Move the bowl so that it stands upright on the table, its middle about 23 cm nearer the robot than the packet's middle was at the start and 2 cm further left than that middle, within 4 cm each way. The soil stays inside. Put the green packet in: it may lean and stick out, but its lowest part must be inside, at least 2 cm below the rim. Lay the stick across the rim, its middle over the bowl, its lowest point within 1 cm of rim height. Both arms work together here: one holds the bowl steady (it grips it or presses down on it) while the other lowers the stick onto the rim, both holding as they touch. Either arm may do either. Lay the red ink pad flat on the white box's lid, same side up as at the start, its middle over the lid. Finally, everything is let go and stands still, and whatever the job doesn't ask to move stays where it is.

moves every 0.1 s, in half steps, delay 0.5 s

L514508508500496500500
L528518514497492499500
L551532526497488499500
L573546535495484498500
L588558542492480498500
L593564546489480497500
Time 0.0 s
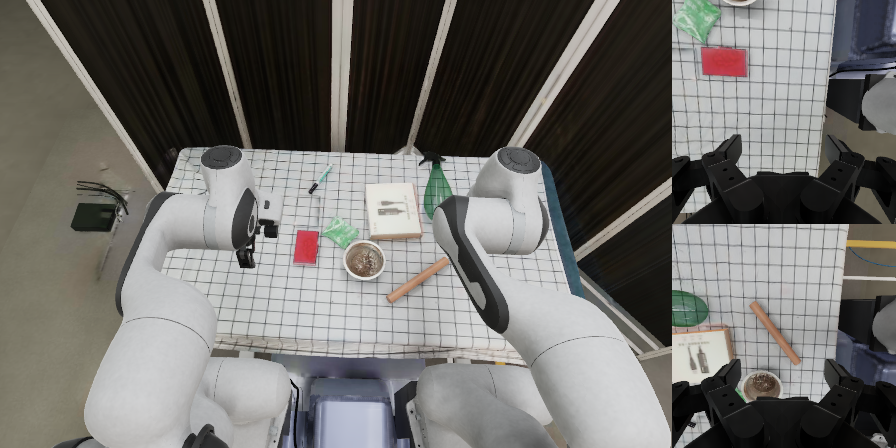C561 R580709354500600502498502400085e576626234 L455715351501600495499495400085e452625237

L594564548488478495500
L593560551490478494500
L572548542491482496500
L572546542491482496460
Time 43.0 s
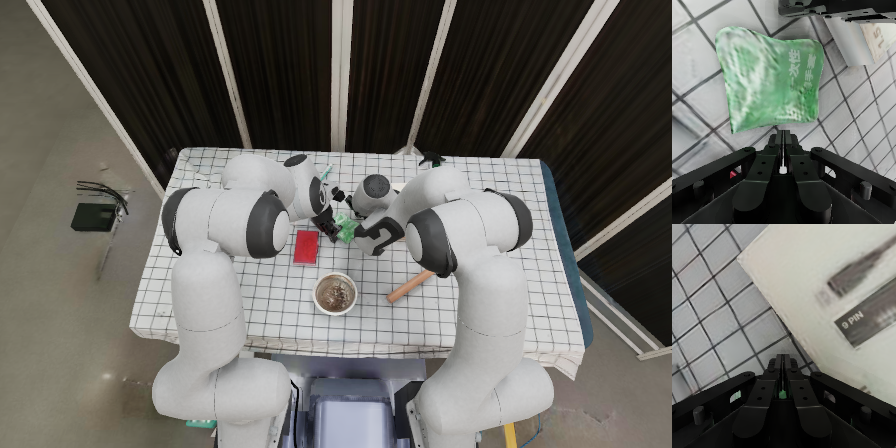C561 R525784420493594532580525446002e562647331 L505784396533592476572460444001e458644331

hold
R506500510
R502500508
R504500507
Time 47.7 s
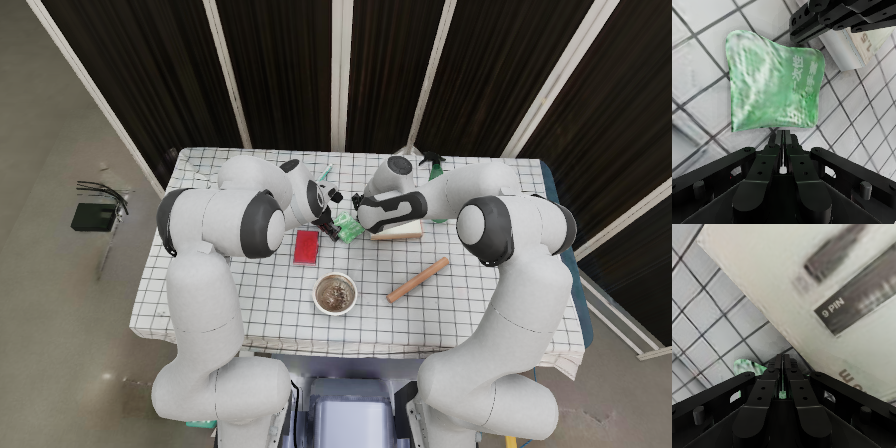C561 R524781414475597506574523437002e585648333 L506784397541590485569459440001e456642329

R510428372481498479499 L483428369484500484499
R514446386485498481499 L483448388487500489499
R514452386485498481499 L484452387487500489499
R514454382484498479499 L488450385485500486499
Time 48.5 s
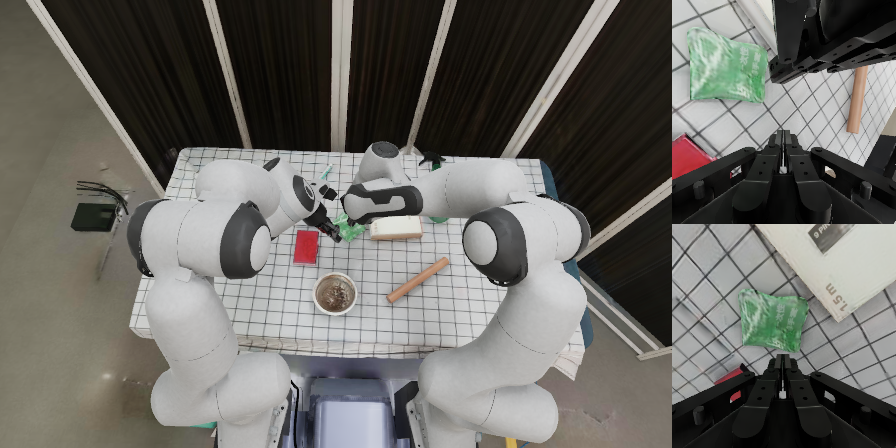C561 R518764399482598493577509437002e581636321 L507766384554582481562445444001e453631316

R510458391485498481499 L486456393487500489499
R513458385484498479499 L486456386486500487499
R514466398487500482499 L488462401488498491499
R512470392486500480499 L486468393487498489499
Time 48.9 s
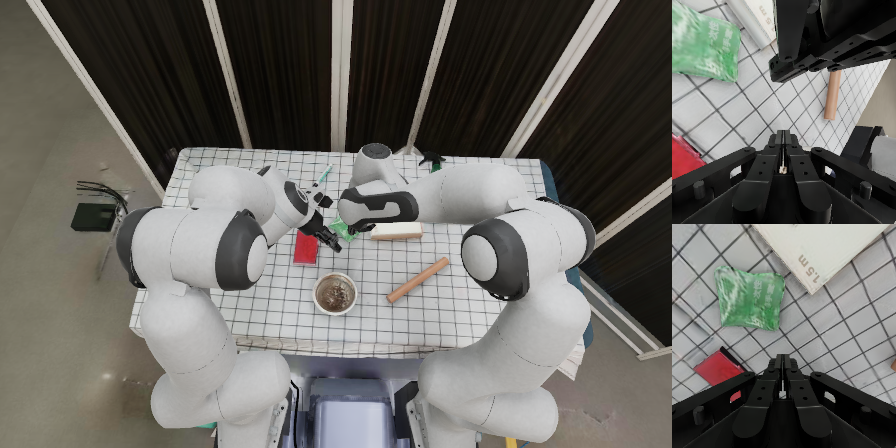C561 R517760388490599486577499436002e578631315 L508761373561575475557436447001e452627310

R512474383485500478499 L486470386486498487499
R514480398486500483499 L487476404490498490499
R513486396486500483499 L483484401490498490499
R514490398486500483499 L484488403490498490499
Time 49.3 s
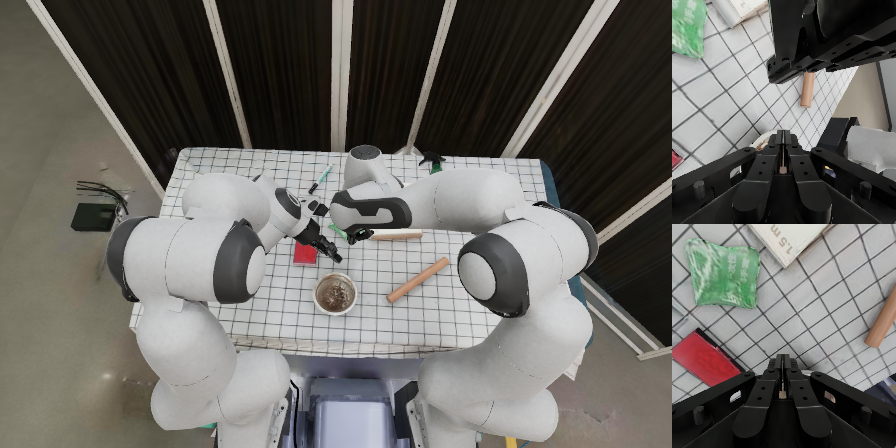C561 R517756378498598480577489437002e574628308 L508757363567568470551429452001e453625304

R516492406487500485499 L484488410491498492499
R514496412488500486499 L484492415491498492499
R516496419490500487499 L483492422492498493499
R518496426490500487499 L483492429493496495499
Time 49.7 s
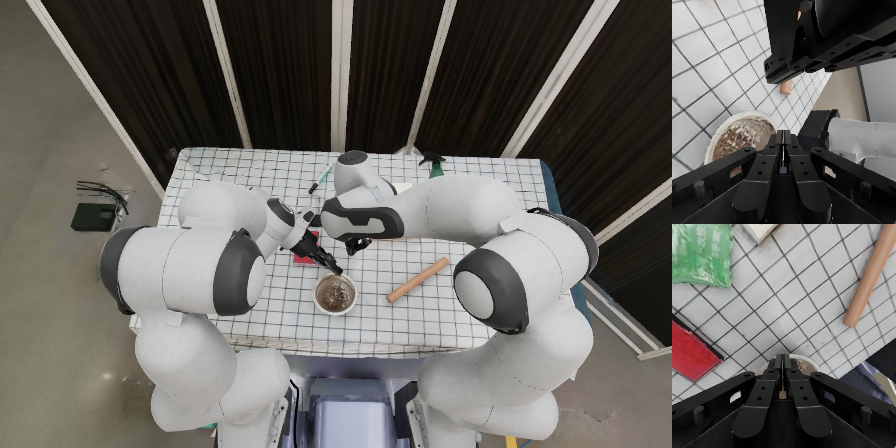C561 R517753368506597475576480438002e571625303 L508755352572561467545423455001e453623300

R519496432491500489499 L483492434493496495499
R517494437492500491499 L484492440494496497499
R518494446493500492499 L485490449495498498499
R519492448493500492499 L486490451
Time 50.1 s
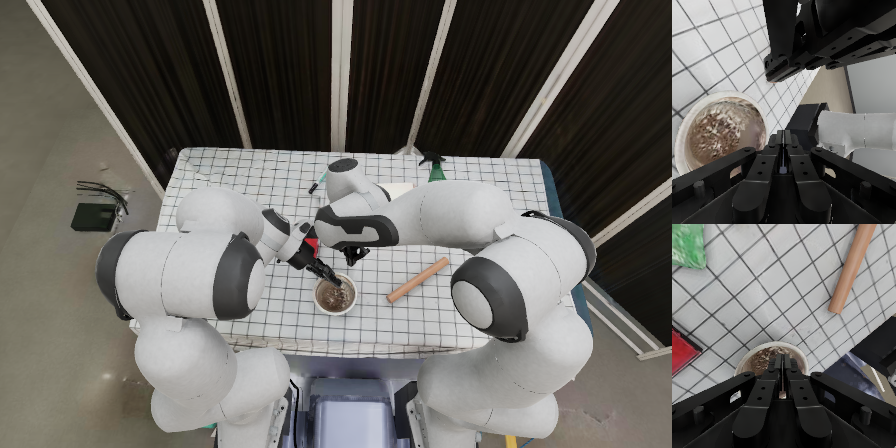C561 R517754360511595471574472439002e570624302 L508755344575555464540418459001e453622299

R520492450493500492499 L487488452495498498499
R520494450493500492499 L486490451
R520494450495500491499 L485490449
R516494452495498491499 L484490456
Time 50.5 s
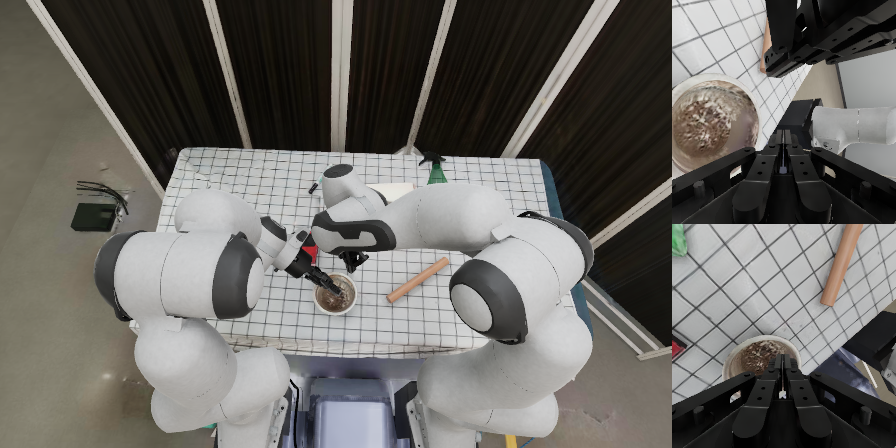C561 R517755356514594468573469440002e569624301 L507756339577552462538416461001e453622299

R517492456496498493499 L486488460
R516492459496498493499 L488486466
R518492462496498493499 L488486467
R520492461496498493499 L487486468
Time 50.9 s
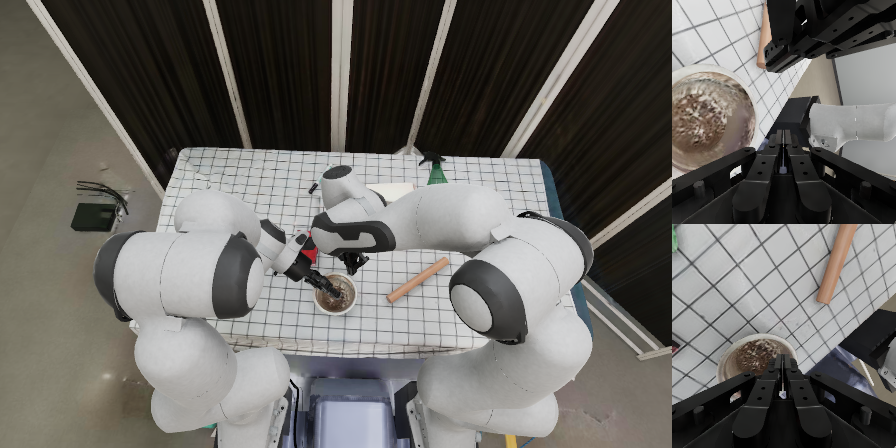C561 R517755355515593467573467440002e569624301 L507757337577551461537415462001e453622299

R518492462497498495499 L487486468
R518492462497498495499 L487486468
R518492462497498495499 L488486467
R518492462497498495499 L488486467
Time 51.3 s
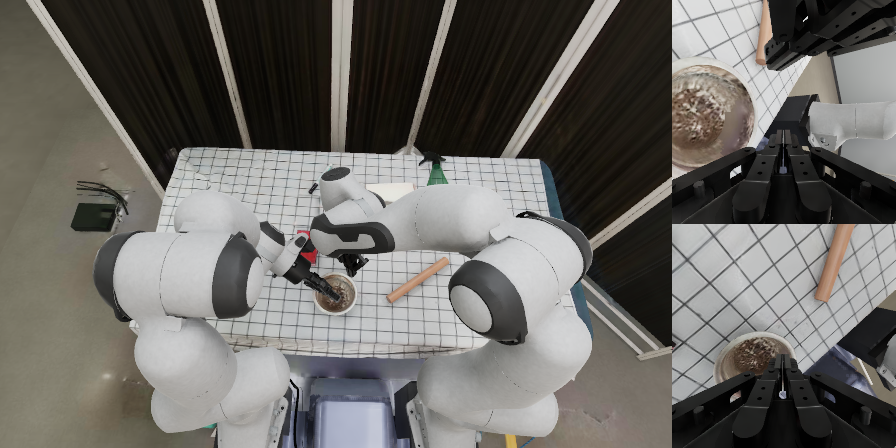C561 R517755354516593466572466440002e569624301 L507757336577551461537415462001e453622298

R518492462497498495499 L489486472
R518492462497498495499 L490488478
R516490468 L491488480
R513490479 L492490482
R508490491 L491490480
R505492497 L491490480
R502494499 L493490479
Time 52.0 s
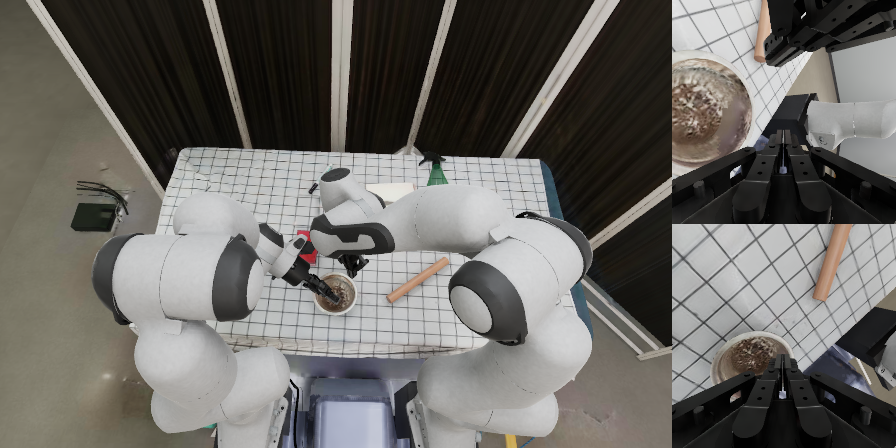C561 R518756352517592465572465441002e569624300 L507756334577550461537415463001e453622298

R500496500 L493490479
L494490481
L492490482
L492490482
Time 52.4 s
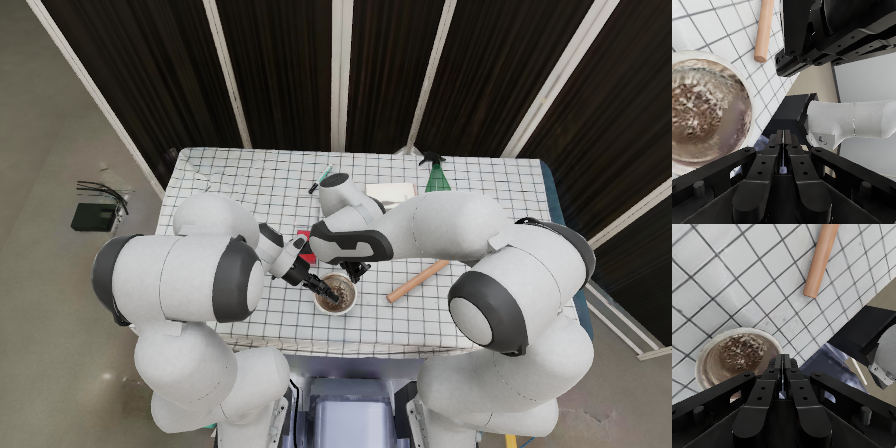C561 R519755349519592466572463441002e568623297 L507756334577550461537415463001e453622297

L492490482
R501496502 L492490482
R501496502 L492490482
R502496503 L493492483
R502498503 L495494487
L498496492
L502498495
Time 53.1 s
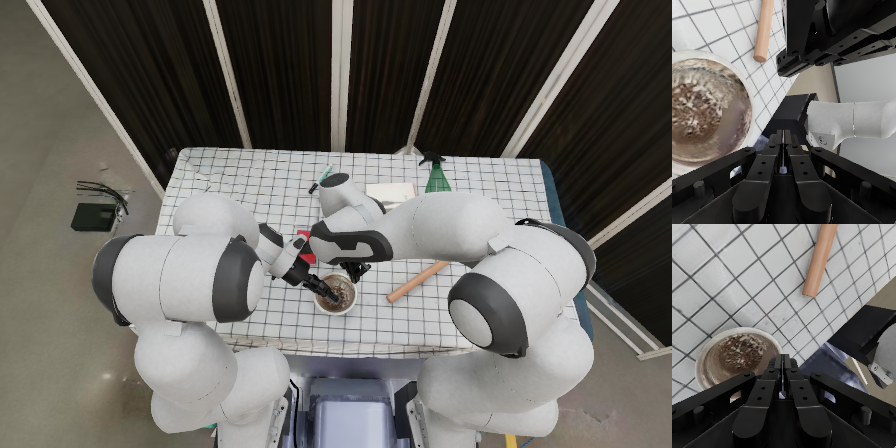C561 R519755349518592466572463441002e568623297 L506756334577550461537415463001e453622297

hold
hold
hold
hold
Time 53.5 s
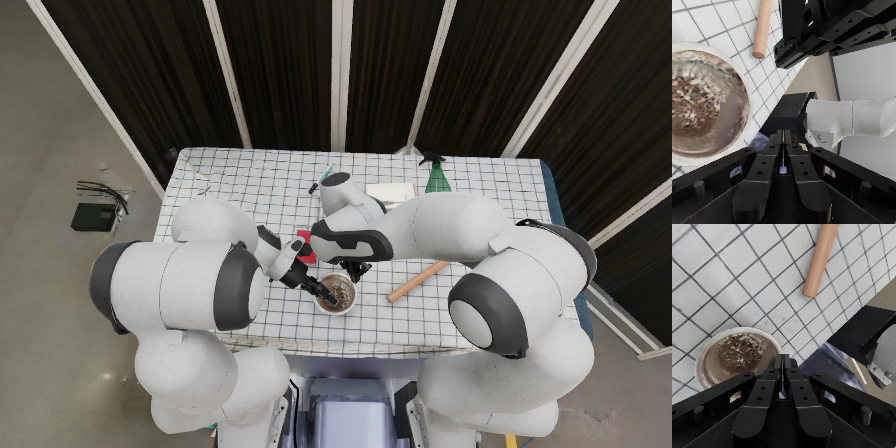C561 R519754349518592465572464441002e568623296 L505755332577551462538415463001e454621294

R506492510 L494494490
R516486521 L484488479
R538472531503500501499 L472486486501494511499
R557458539506500503499 L460486498504488523499
R554460534506500503499 L464488505504490523499
R566456520509498504499 L468496520505488529499
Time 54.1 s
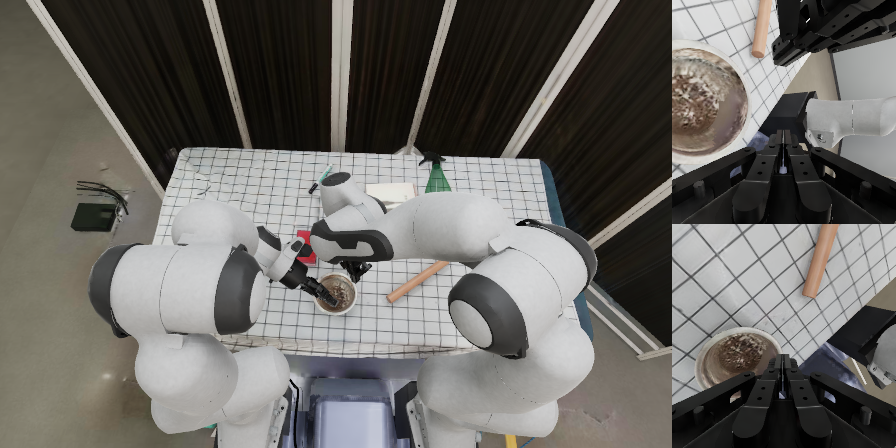C561 R520754349518592465572464441002e568623296 L505755332577551462537415463001e454620292

R575458503514496504499 L473506534505486534499
R587458492516496505499 L478514542505486536499
R597456489521496504499 L483518547503486537499
R602454489524496505499 L486518549503486537499
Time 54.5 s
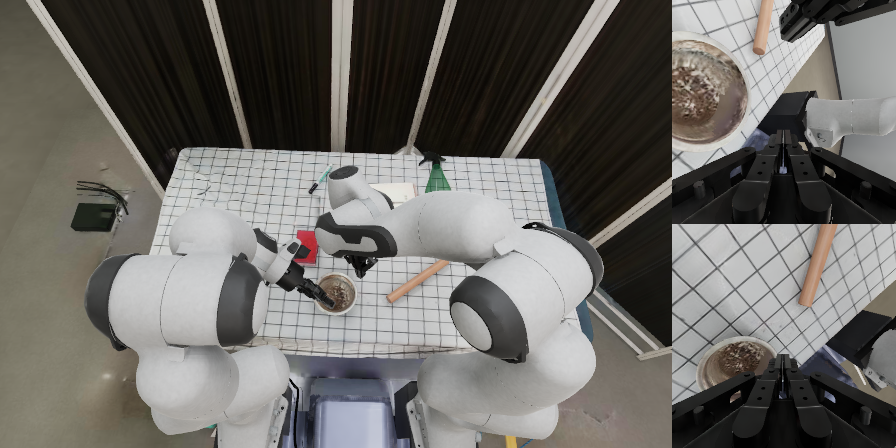C561 R525750354516593466573465441002e568622292 L502753331577554465542417464001e456619287

R600454490524496505499 L489518550503486537499
R598456491524496505499 L489514554505486536540
R594456491525496507499 L491512558505486536540
R589458491523496508499 L490512559505486536540
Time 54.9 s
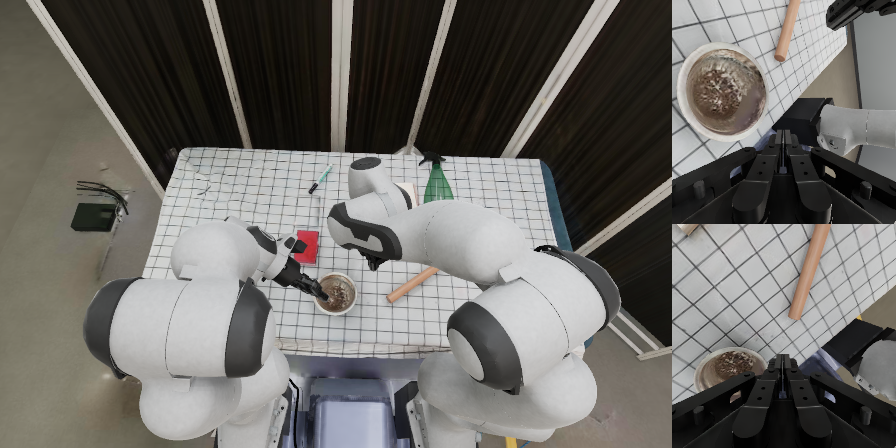C561 R535744354513594469575471441002e565620280 L498753336571565473556425465001e459618279

R585458488523496508499 L490512559505488536540
R583458488521496509499 L487512558503488537540
R578460488522494511499 L488510560505488536540
R578460488522494511499 L489512561505488536530
